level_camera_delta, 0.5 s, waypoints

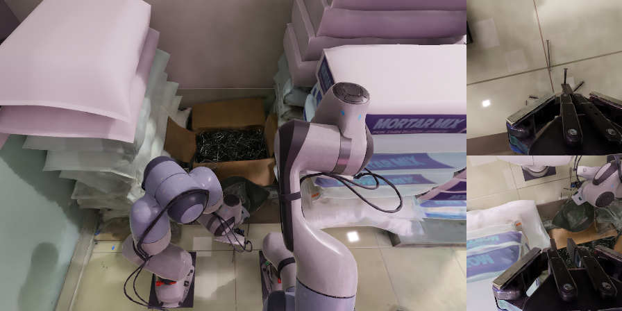R 233 658 384, 1 100 9, -99 0 15, 24. L 10 1284 323, 0 98 -21, -98 4 18, 2. Camera 1379, 1 84 54, 100 -2 0

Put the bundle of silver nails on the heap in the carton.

R500500500500500500501 L506367555490500500498
